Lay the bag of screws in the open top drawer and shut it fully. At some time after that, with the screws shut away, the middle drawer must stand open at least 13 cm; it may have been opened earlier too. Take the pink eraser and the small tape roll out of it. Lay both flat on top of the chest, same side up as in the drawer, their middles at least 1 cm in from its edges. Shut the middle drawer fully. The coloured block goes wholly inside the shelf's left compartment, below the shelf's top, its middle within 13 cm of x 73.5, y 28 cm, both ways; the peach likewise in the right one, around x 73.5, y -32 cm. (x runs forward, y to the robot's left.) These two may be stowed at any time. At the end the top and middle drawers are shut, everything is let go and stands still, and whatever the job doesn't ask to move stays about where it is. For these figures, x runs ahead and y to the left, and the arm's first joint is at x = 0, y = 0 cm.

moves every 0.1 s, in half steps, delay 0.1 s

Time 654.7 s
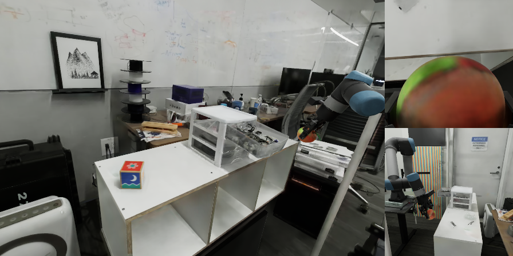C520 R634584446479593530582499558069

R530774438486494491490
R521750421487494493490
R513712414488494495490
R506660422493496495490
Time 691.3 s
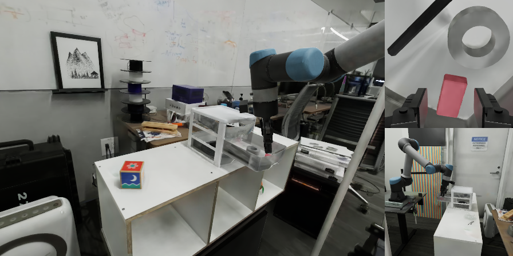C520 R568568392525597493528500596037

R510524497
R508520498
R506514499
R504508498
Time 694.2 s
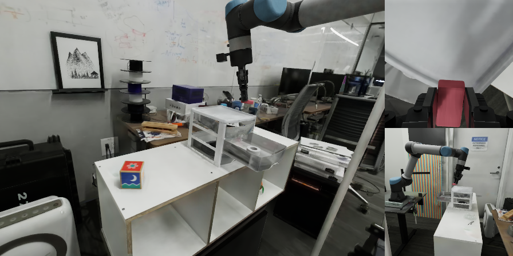C520 R546527423525597493528500596021

R486488512
R498500496
R497498499
R497496499
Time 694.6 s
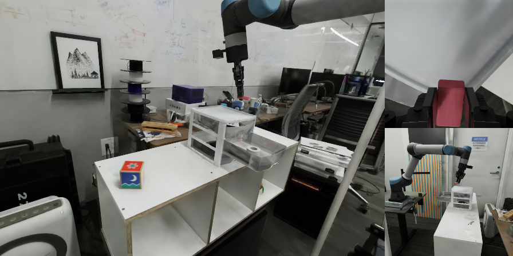C520 R545526424525597493528500596021

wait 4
R500512500
R500524500
R500532500
R500524500
R500526500
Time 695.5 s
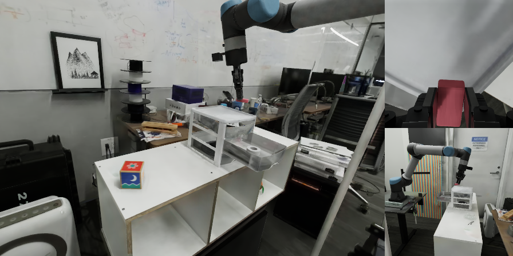C520 R545530424525597493528500596021

R500530500
R499538498
R499532498
R501532497
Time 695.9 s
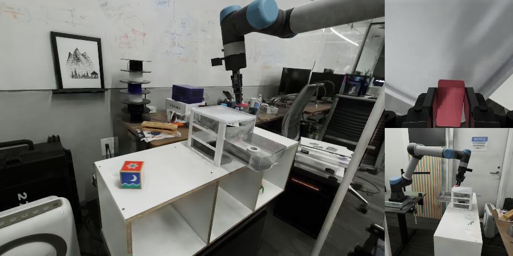C520 R544535424525597493528499596021

R502534499
R502532499
R501526502
R500524500
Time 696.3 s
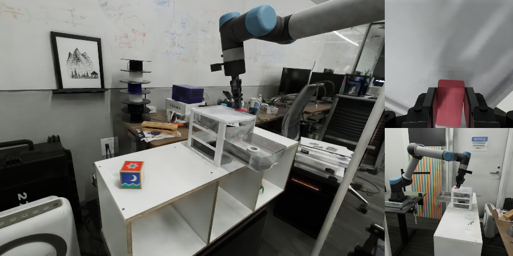C520 R544539424525597493528499596021

R502520499497500499516
R502512499497500499516
R502508499499500498516
R501506502500500500507
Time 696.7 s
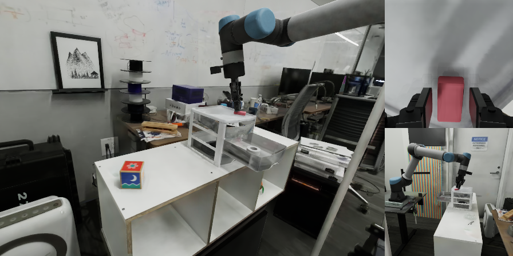C520 R544540424525597493528500596037

R503506501
R503504501
hold
hold
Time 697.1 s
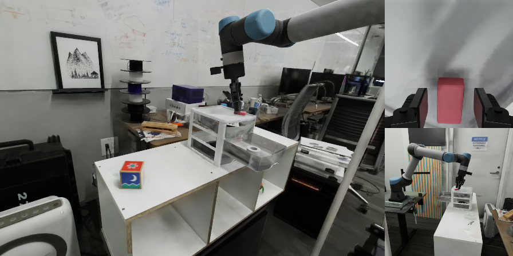C520 R545541424525597493529500596037

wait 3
R504472491501504502500
R510444481504508503500
R526424447508520507511
R539426420513530511511
R549428401516536517518
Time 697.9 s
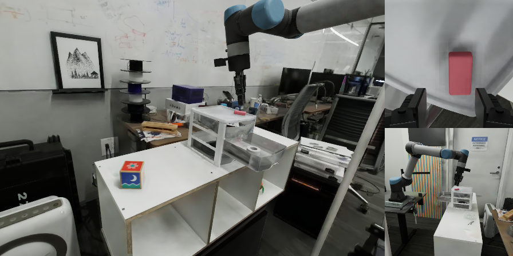C520 R550529414519598495541497591048

R549428401517536518509
R544434413515532515513
R536442424513528511505
R520466457508516507505
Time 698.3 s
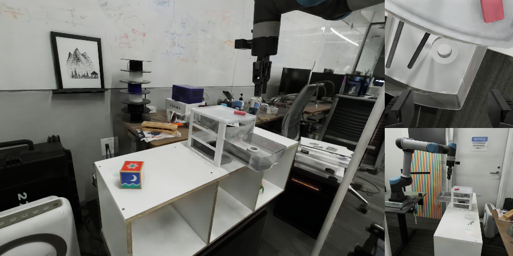C520 R557520400511599500557494582062

R508482482505508504500
R498496501
hold
hold
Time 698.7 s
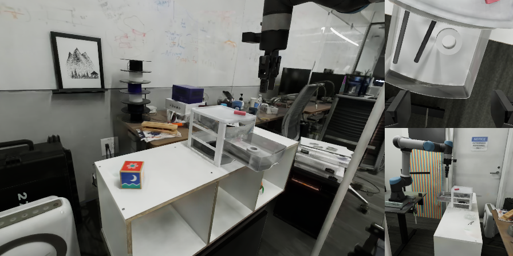C520 R558518398509600501560493580062

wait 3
R500502500
R498514505505508502500
R496532509511518503500
R493552513515530508500
R493566513519536510500
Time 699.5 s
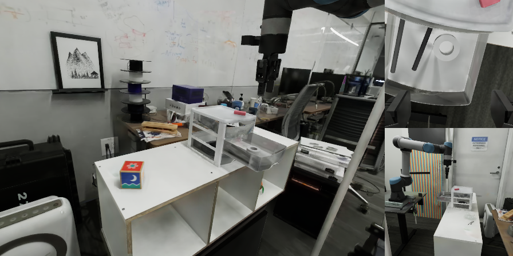C520 R557525399507600507570490571062

R495574512523542513500
R498578505525548516500
R500580500525550521500
R502578492524552523500
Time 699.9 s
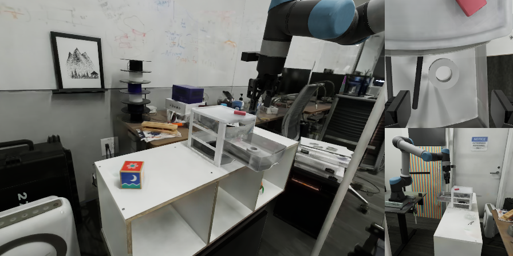C520 R556539401500598522589490545062

R506572486524550523500
R511564478522550524500
R514554475519544524500
R515544474517540523500
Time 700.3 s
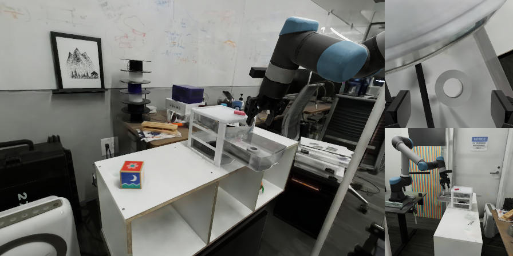C520 R558550397494593536599501516062

R514534475513532520500
R511524478510524515500
R506514486506514511500
R503506494502506504500
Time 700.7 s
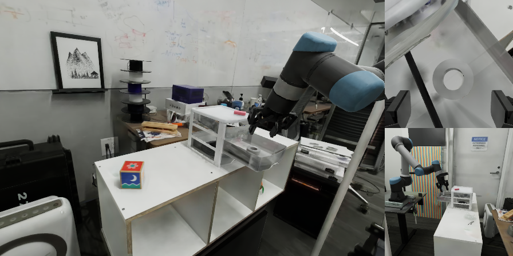C520 R560554394491590542600509502062

R501502497
hold
hold
hold
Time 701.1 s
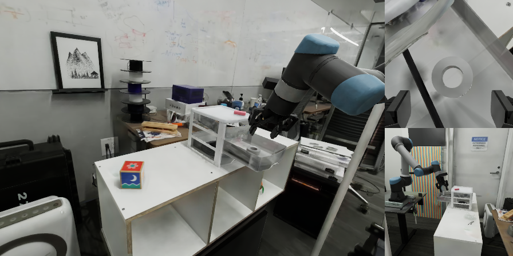C520 R560554394491590542600509502062

R500512504
R500522509
R499532512
R498532513
R498534513
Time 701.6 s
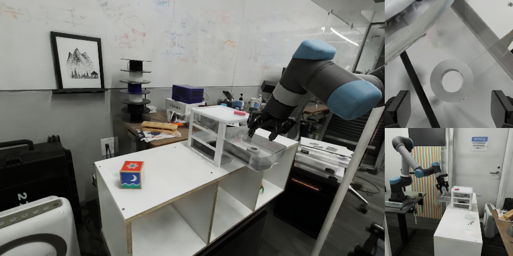C520 R559558395491590542600509502062

R499534514
R500522509
R498522510
R498524513
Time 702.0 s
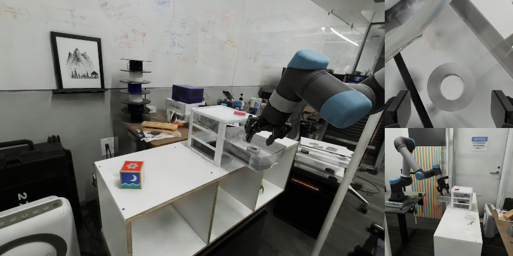C520 R559562397491590542600509502062

R497534515
R498522510
R498520510
R499520512
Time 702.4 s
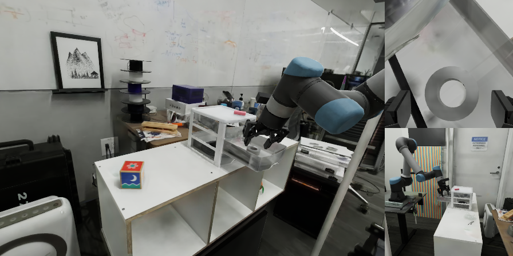C520 R559567399491590542600509502062

R498522513
R498518510
R499510507
R500506504
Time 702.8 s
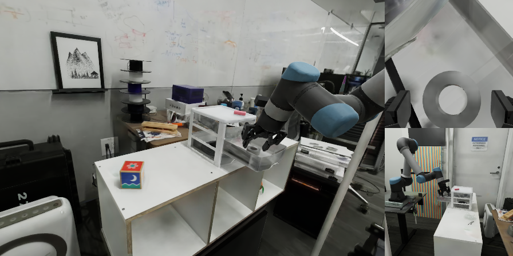C520 R559570401491590542600509502062

R499502503500500500460
R499502503500500500460
R499502503500500500460
R500502500500500500460
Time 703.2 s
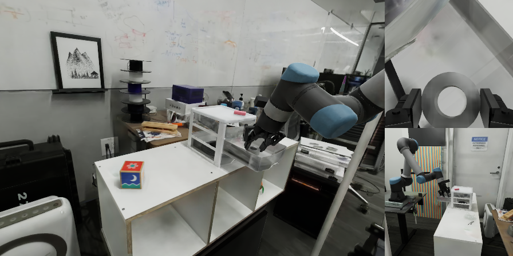C520 R558570401491590542600509502044

R500502500500500500460
R502502499500500500460
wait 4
R502488492
R504476486
